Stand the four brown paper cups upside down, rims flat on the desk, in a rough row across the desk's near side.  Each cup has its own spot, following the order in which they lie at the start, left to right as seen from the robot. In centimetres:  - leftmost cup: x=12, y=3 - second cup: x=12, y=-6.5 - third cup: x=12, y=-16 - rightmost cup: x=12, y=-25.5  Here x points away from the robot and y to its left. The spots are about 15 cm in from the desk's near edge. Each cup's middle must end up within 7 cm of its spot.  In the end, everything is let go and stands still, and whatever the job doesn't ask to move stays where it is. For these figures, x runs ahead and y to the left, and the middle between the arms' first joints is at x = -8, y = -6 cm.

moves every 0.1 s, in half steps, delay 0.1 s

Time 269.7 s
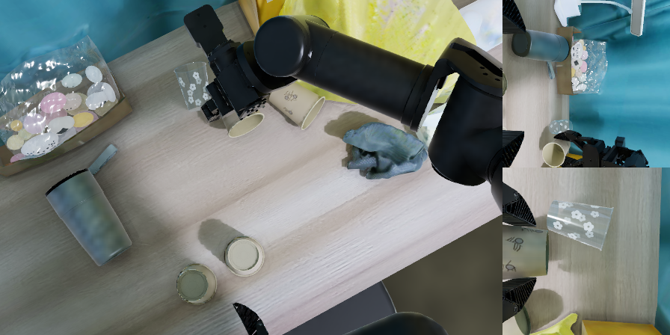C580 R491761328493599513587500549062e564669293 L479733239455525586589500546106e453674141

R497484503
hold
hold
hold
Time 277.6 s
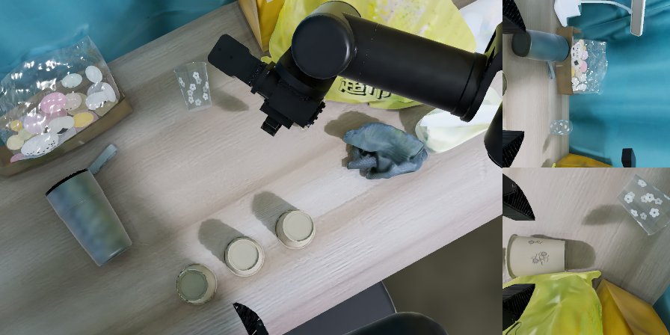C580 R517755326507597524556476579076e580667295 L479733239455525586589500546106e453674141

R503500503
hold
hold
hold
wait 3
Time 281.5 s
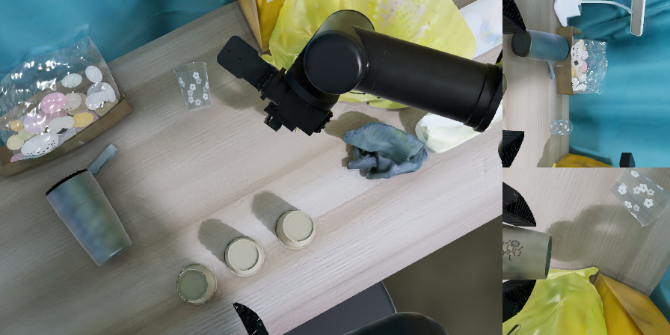C580 R519756326497593536565474571062e592669288 L479733239455525586589500546106e453674141

R532492448525510525500
R532494446524510527500
R532498442522510526500
R534500442521510523500
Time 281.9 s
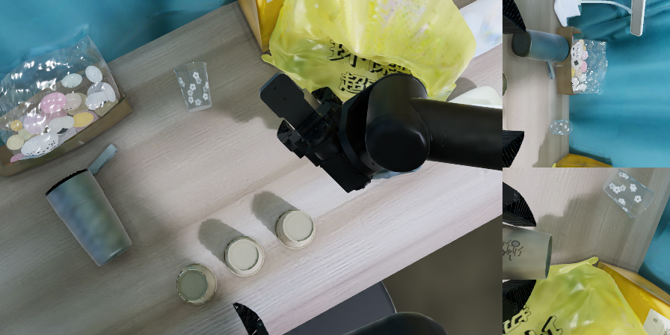C580 R524753320485583553575474561062e609669278 L479733239455525586589500546106e453674141

R532506437520508525500
R535510439520510525500
R538516438519510523500
R535518439521510523500
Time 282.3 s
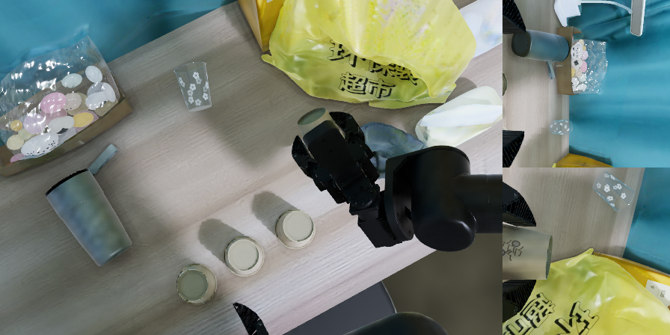C580 R529752311475568569583479551062e620668265 L479733239455525586589500546106e453674141

R538524442521512523500e517516421
R536528441518512524500
R536532448519512523500
R534536453522512522500
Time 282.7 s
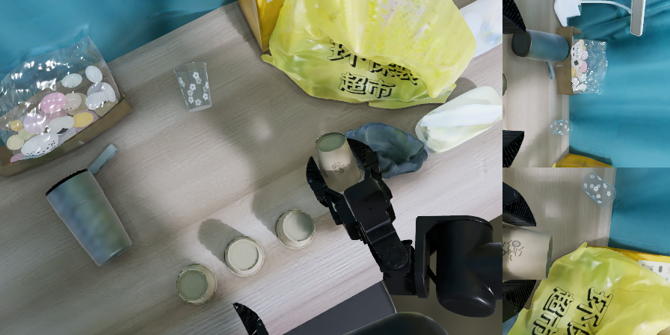C580 R535755302470548582591488541062e620673250 L479733239455525586589500546106e453674141

R525542458523512524500
R522546466523512524500
R517542479519510518507
R512538487514508512500
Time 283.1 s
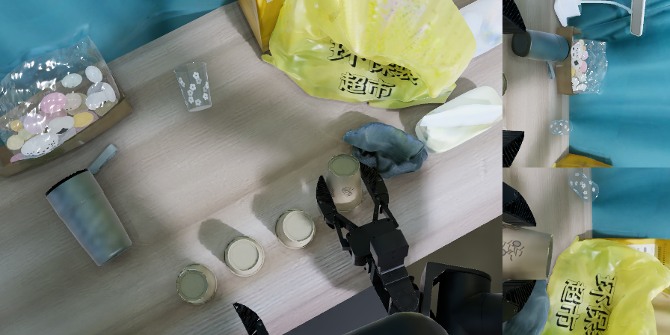C580 R539762295469528591595499533063e609682237 L479733239455525586589500546106e453674141

R504520500508506507500
R502512501
R509514488
R515520474
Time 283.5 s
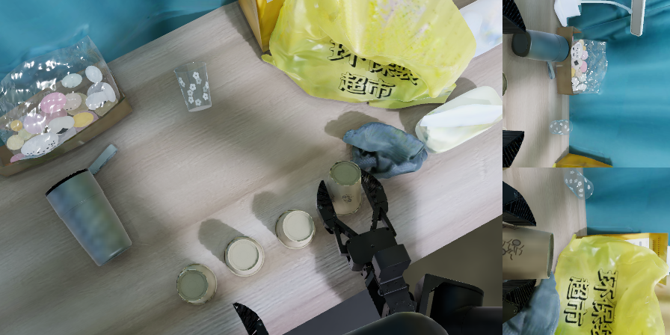C580 R539764295470523593595502530063e599686232 L479733239455525586589500546106e453674141

R516528465
R516532465
R513522479
R507512492
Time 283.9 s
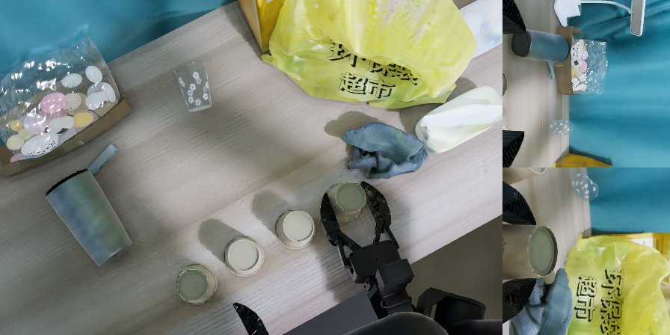C580 R541767290470523593595502530063e594688230 L479733239455525586589500546106e453674141

R507512494
R507510494498500495514
R507506494498500495513
R507476488499500497510
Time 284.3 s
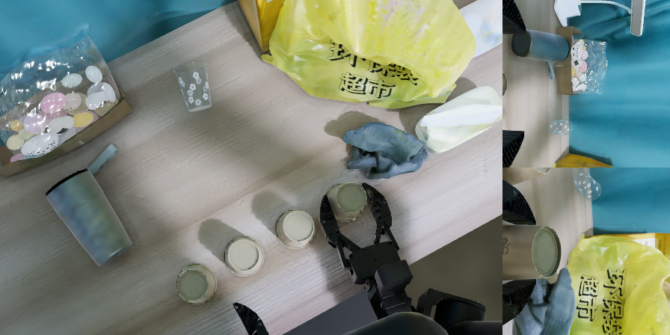C580 R542767289471524592595500530074e598686230 L479733239455525586589500546106e453674141

R503448486
R502464490
R500488496
hold
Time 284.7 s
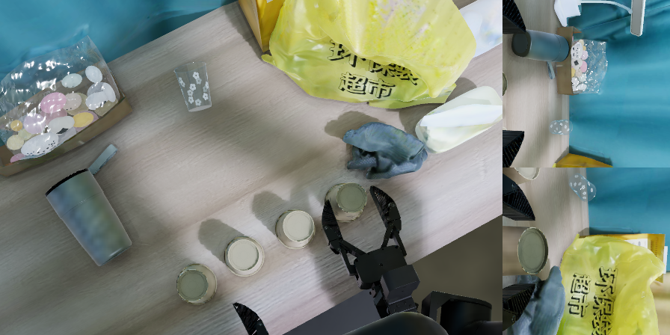C580 R542762288471524592595500530076e605684230 L479733239455525586589500546106e453674141

hold
hold
R507458481500500500529
R511418466500500500529
R513408456499500502522
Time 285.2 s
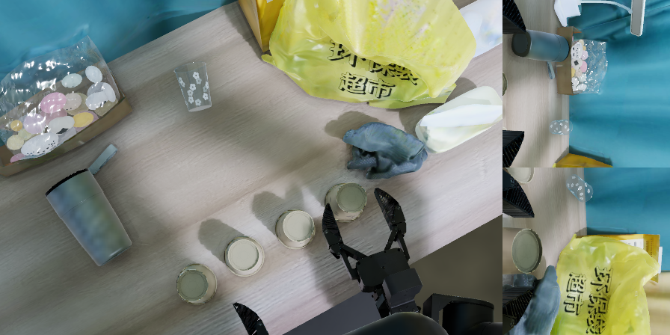C580 R543754284471524593595499530096e611680230 L479733239455525586589500546106e453674141

R515414452499500504509
R512424460
R510430470e545452473
R506458485e526470474
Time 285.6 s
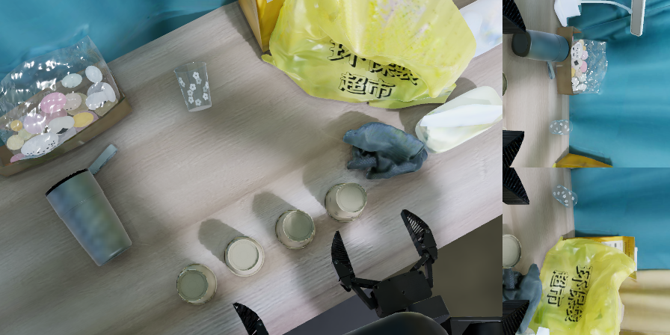C580 R545737276470524592595501531105e623671228 L479733239455525586589500546106e453674141

R507488494
hold
hold
hold
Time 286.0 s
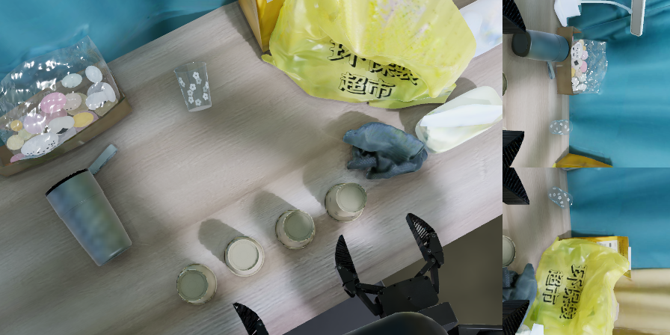C580 R546736276470524592595501530105e625668226 L479733239455525586589500546106e453674141

hold
hold
hold
hold
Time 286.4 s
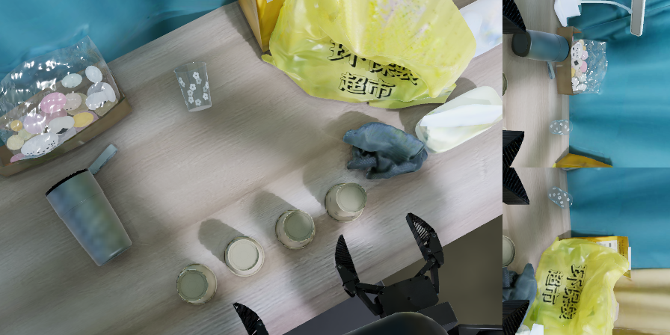C580 R546736276470524592595501530105e625668226 L479733239455525586589500546106e453674141

hold
hold
hold
hold
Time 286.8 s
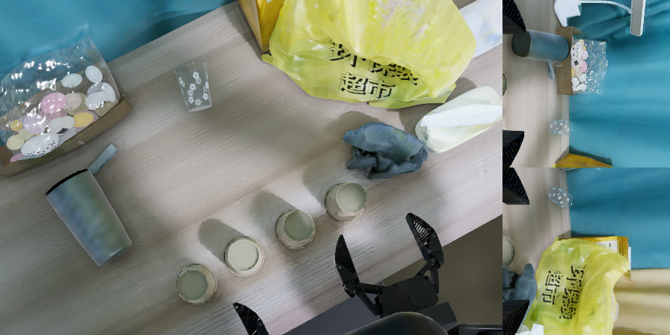C580 R546736276470524592595501530105e625668226 L479733239455525586589500546106e453674141

hold
hold
hold
hold
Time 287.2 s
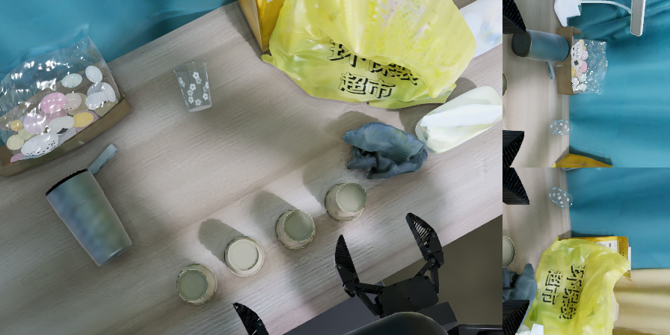C580 R546736276470524592595501530105e625668226 L479733239455525586589500546106e453674141

done
